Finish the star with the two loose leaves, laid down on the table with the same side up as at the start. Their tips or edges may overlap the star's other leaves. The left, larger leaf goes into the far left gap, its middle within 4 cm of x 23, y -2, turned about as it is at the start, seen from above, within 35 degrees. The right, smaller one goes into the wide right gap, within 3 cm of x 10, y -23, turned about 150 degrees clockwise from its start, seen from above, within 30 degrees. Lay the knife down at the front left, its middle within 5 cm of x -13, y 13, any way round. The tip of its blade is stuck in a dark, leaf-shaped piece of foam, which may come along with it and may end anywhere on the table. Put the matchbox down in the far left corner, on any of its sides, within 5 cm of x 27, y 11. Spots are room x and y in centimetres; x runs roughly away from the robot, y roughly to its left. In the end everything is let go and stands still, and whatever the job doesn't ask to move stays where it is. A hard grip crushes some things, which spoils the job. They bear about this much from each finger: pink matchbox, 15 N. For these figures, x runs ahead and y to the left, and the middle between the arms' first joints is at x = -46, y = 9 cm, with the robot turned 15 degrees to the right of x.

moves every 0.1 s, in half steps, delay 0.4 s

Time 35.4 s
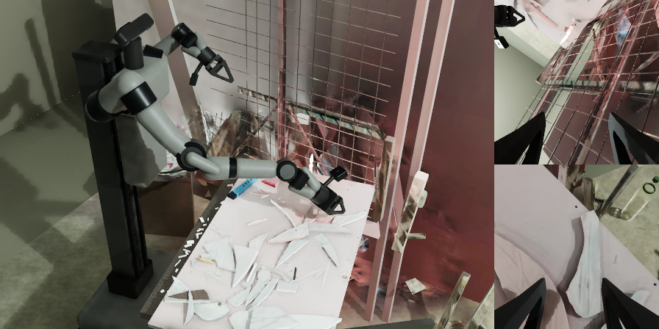C535 R568797617561574530552492415048e454738601 L485731709571567476491543590055e383739748

R384482434485468529500 L459556492484474555500
R382482435484468527500 L458556490480476554500
R385484436482468526500 L463556486477476553500
R385482436481466524500 L468554482475474554500e506420517
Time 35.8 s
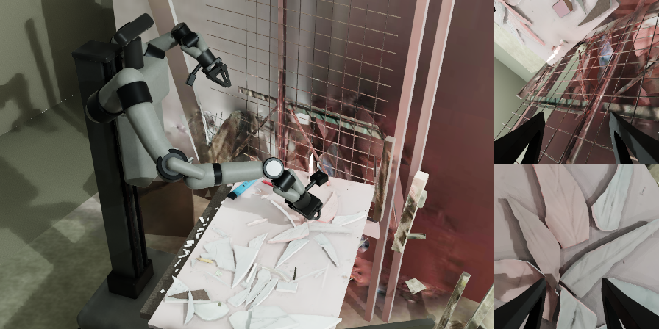C535 R544796606535587536571500430048e443731583 L480737709555581479469543585055e378728749

R392488439480466522500 L477554479473474553500e523412528
R396496438478466521500 L484554469470474552500
R434522458485478512500 L502548459475476548500
R470540477493490505500 L520540450480478544500
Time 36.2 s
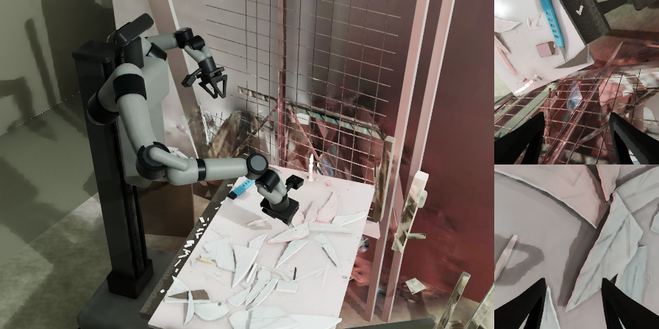C535 R519794596508595532585510449048e433719573 L473747706527592472440539570055e378715752

R495530493 L539532445493482532500e665360542
R501514497 L555526446505484526500e692346512
R504502499 L570532436518484525500
R505502496 L581542432527480526500
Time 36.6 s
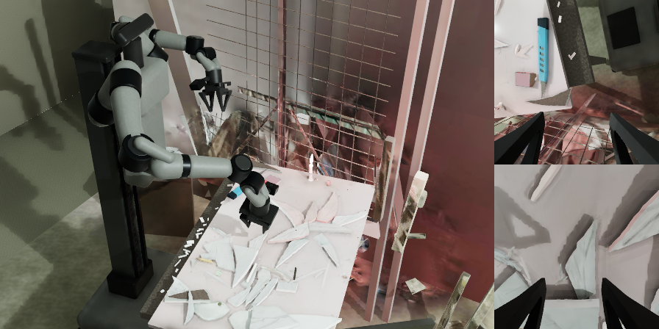C535 R505797588494597522592515463048e426712568 L473757697502589455417526548055e394697758

R505502496 L593548427531472521500
R503500497 L591558430533464515500
L577570448529454515500
L565574457522448513500
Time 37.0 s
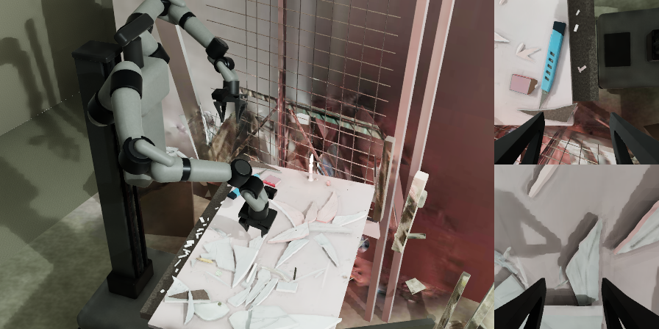C535 R504799588493597523592515463048e426714569 L489761686495592462407509535055e430676757

L552576468516442509500
L546576479512440504500
L531576484508440504500
L526574490505440502500
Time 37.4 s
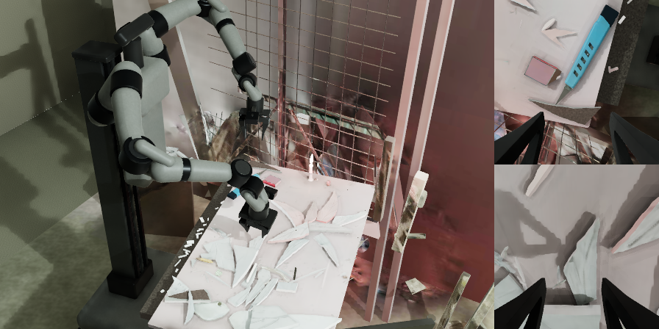C535 R504799588493597522592515463048e426714569 L507772674496598479400496503055e464674741

L519572493503438501500
L518570498501438497500
L514560497501448497500
L510548498501458497500e513478431
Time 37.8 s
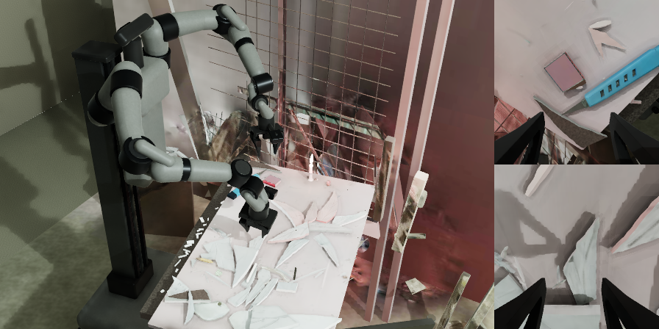C535 R504799588493597522592515463048e426714569 L516785672504599484409497458055e479686733

L511524496502476495500
L522496485501490491500
L516494486498492494500
L509506501501490497500
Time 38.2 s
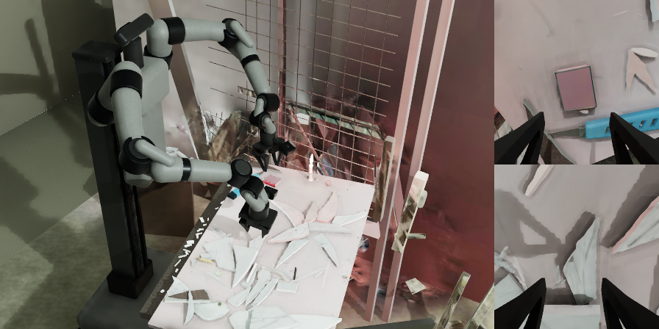C535 R504799588493597522592515463048e426714569 L517800673508599488433497426055e483693727

L504510505502490499500
L506508500501492497500
L509500497500496496500
L504500500
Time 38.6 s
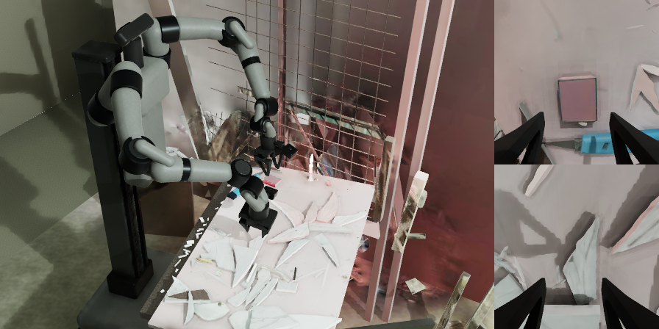C535 R504799588493597522592515463048e426714569 L520800671512599489438499421055e484689720

L504498500
L505498502
L503498503
L503498503
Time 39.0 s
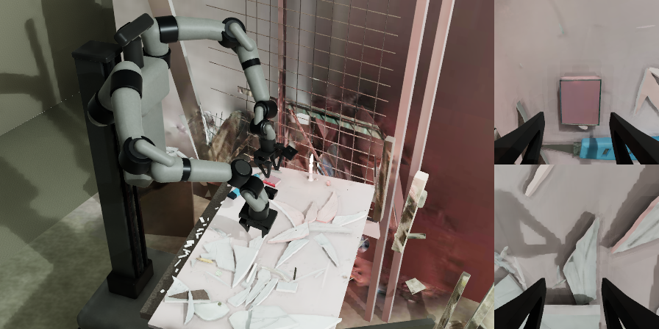C535 R504799588493597522592515463048e426714569 L520801671513599489441499420055e484689718

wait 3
R501518502 L497518499
R501536502 L492534496
R499544503 L488544496
R495542504 L487546499
R499528503 L496532500
R499520503 L497522499
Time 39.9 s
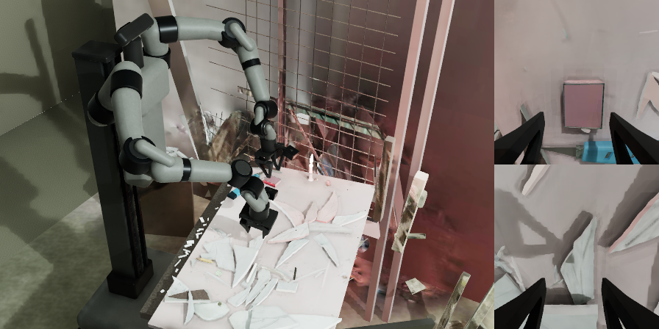C535 R505801587494598521592514463048e427715569 L521803671516598490441501419055e485690717

R501510502500500500495 L497512497498500501495e502502489
R500504500500500500495 L497506497498500501495e501498491
R500502500500500500495 L497502499501500502495
R499502498500502500495 L498502501501500502495
